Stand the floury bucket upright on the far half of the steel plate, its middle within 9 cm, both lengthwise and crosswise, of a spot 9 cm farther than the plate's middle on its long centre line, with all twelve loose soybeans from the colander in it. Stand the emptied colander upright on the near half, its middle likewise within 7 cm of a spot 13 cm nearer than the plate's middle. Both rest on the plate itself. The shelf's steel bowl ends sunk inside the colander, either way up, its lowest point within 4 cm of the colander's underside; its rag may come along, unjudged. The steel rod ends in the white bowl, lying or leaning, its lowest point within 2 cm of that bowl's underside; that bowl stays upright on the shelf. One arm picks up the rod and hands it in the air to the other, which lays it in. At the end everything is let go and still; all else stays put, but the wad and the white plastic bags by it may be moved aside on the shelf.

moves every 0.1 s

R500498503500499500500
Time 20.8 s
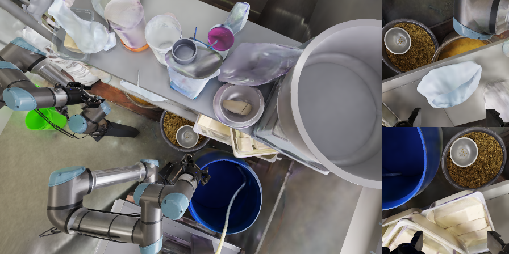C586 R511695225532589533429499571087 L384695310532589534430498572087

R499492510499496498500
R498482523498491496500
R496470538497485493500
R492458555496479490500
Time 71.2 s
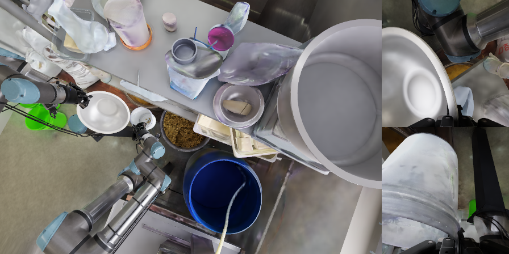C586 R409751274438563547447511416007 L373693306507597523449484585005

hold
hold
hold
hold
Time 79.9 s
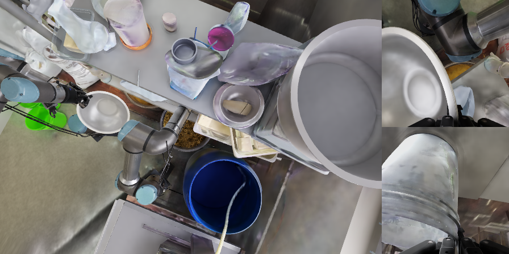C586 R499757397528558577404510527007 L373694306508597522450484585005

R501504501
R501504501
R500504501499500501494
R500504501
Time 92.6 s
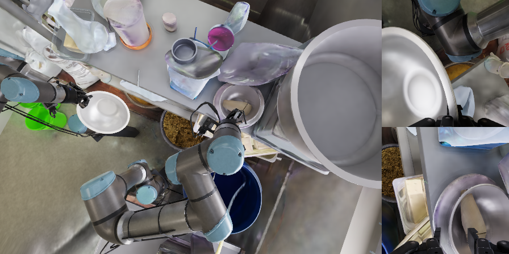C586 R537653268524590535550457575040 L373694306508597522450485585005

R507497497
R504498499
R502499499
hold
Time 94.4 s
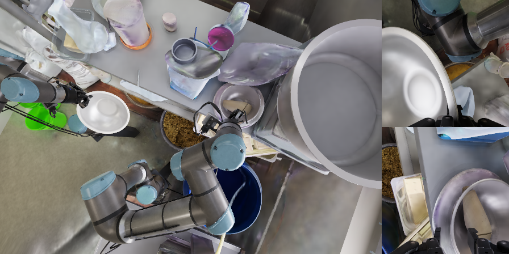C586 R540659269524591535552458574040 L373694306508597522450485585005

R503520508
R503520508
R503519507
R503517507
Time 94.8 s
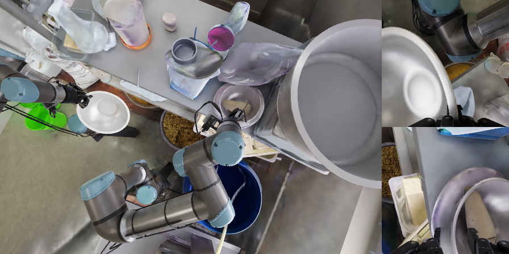C586 R541664271524591535552457574040 L373694306508597522450485585005

R502514506
R502511505
R501508503500500500460
R501506502500500501460
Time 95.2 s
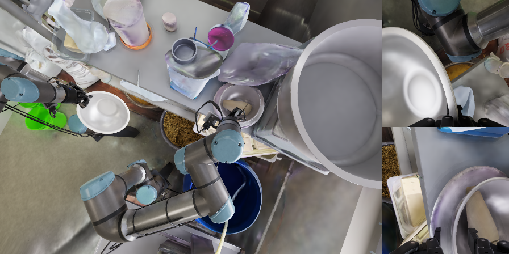C586 R541667272525590535552457574040 L373694306508597522450485585005

R500504501500500501460
R500502501
R499502501500500500476
R499501501500500500492
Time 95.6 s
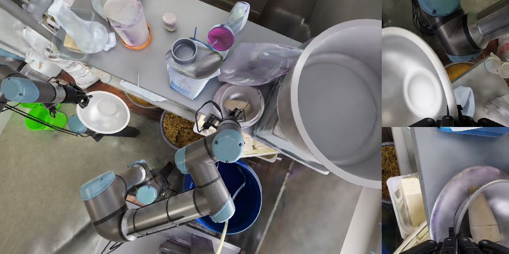C586 R541667272524590535552457574004 L373694306508597522450485585005

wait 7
R500499499
R500498499
R500494498
R499491497
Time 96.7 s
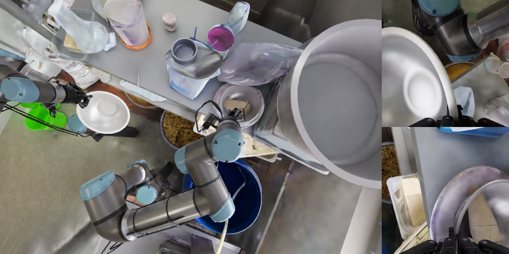C586 R541667273524591535552458574004 L373694306508597522450485585005

R500487495
R500484493
R500483490
R500482489
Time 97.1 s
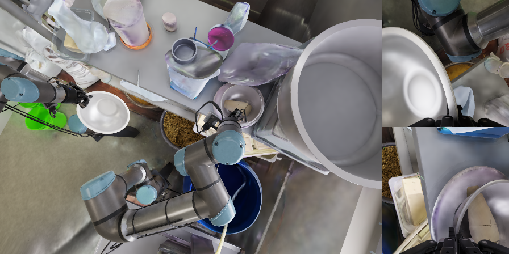C586 R541664271524591534552458574004 L373694306508597522450485585005

R500482487
R499482487
R499482487
R499483488
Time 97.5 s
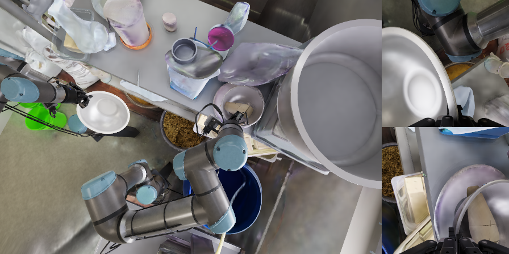C586 R541661268524591534552458574004 L373694306508597522450485585005

R499486490
R499488492
R499491494
R499493496
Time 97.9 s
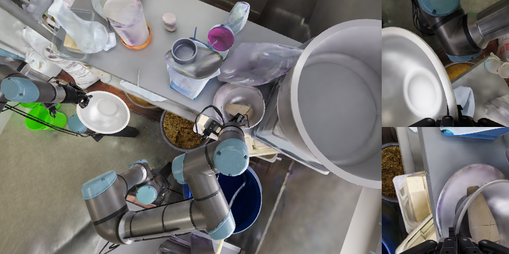C586 R541659266524591534552458574004 L373694306508597522450485585005

R500495498
R500496499
R500497500
R500498500
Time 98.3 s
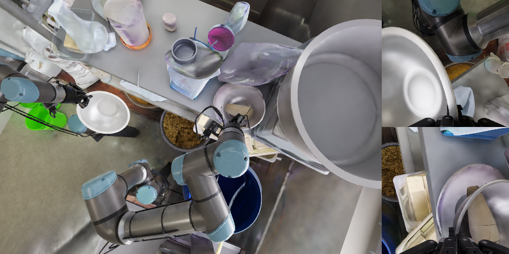C586 R541658266524591535552458574004 L373694306508597522450485585005

hold
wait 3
L507503498501498499496
L523510495501492497496
L547521492502484494496
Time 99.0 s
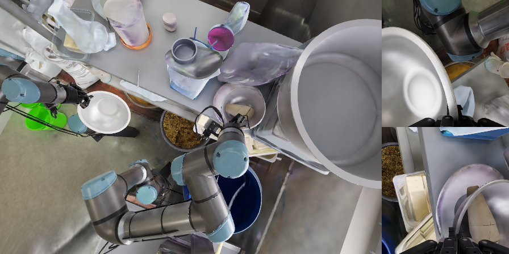C586 R541657266525590535552457574004 L375694306508597523448485584005

L572536491503475491496
L591552495504467488496
L601566502504461486496
L601577511504458485496
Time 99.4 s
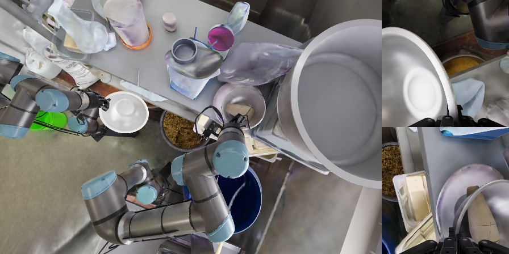C586 R541657266525590535552457574004 L395705304510595528428488568005

L591580519504459485496
L575575524504464487496
L554561522503472490496
L534542517502481493496
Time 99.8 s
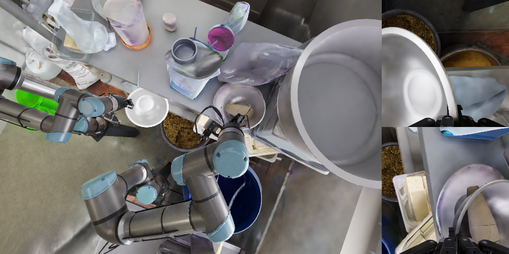C586 R541657266524590535552457574004 L414722308511593534410495543005

L519525511501489496496
L510513506501494498496
L505506503501497499496
L502503501
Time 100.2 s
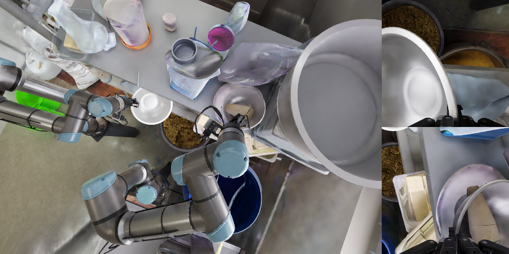C586 R541657266525591535552457574004 L417727310511593536407497536005

L501502501
hold
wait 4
L503501499499499499496
L512505498499495497496
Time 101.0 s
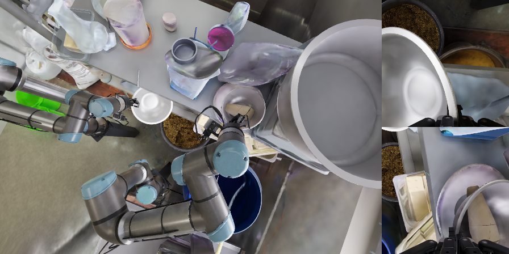C586 R541658266524591535552458574004 L418727310511593536406498535005

L527511498498489493496
L543520498496482489496
L560529499495475485496
L573539502493469481496
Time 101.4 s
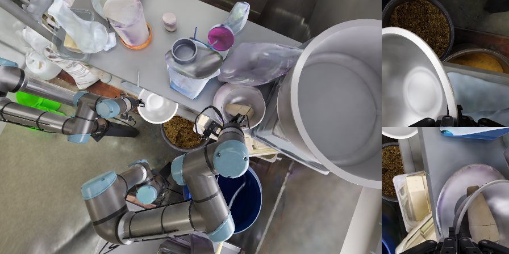C586 R541658266524591535552458574004 L427731309514592535403506523005

L583548505492463478496
L588557509491459475496
L589564514489456474496
L586570518489455473496
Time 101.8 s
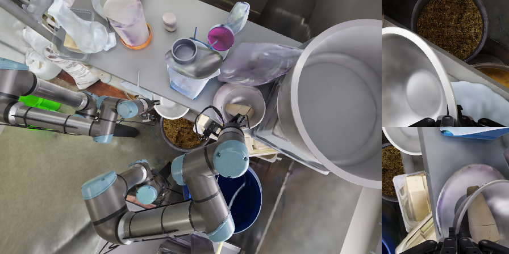C586 R541658266524591535552458574004 L448744311521592534404526490005

L579573522488456473496
L571573525488458474496
L560569526489461476496
L549563526490466479496
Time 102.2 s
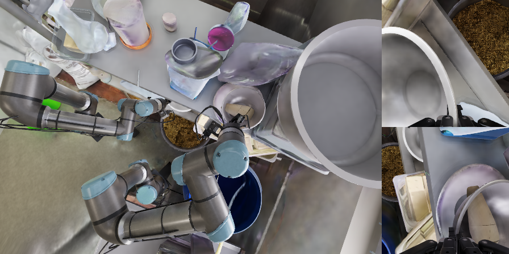C586 R541658266524591535552458574004 L466761316529590534421542455005

L537553523491472482496
L526540518493479487496
L516526512496486492496
L509515508497492495496
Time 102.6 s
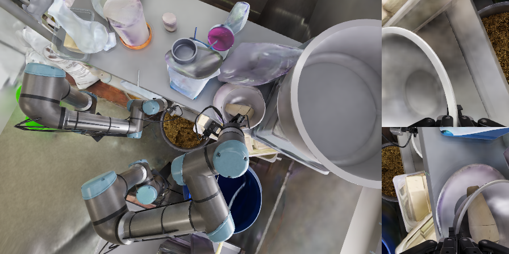C586 R541658266524591535552458574004 L473771320533588535437548439005

L504508504499496498496
L502503503
L501501502
L501500502
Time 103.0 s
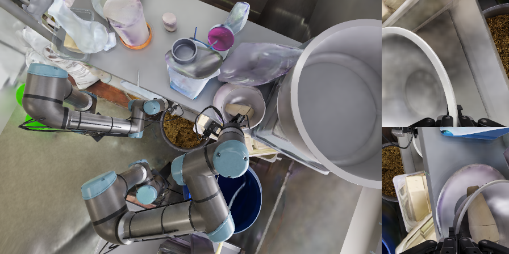C586 R541658266524591535552458574004 L474773321533588535439548437005

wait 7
L499502499
L499503499
L499505499
L499507499
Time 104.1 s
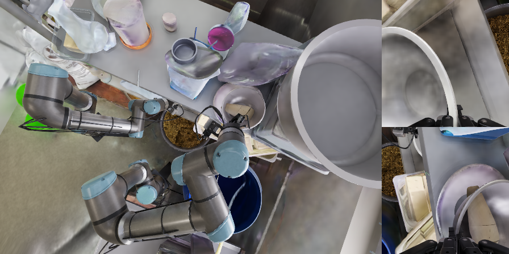C586 R541657266524591535552458574004 L474773321533588535439548437005

L499509499
L499510499499500500496
L499510499
L499509499
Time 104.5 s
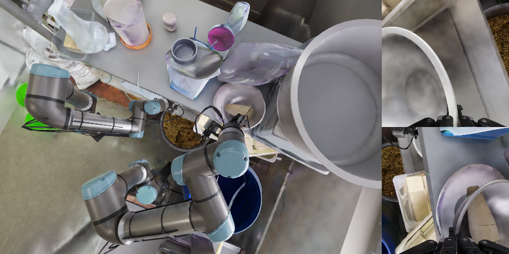C586 R541657266524591535552458574004 L474775321533588535439548437005

L499508500
L499508500
L499507500
L498506500
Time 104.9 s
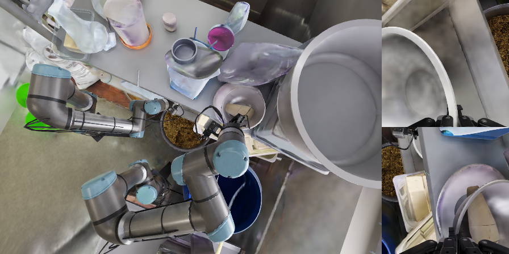C586 R541657266524591535552458574004 L474776321533588534439548437005

L498506500
L498506500499500501496
L499506500
L499506500
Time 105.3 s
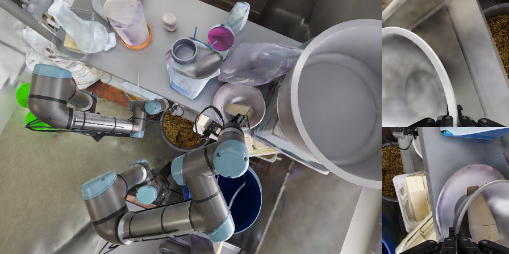C586 R541657266524591535552458574004 L474778321533588534439547436005

L499505500
L499505499
L500504499
L500504499
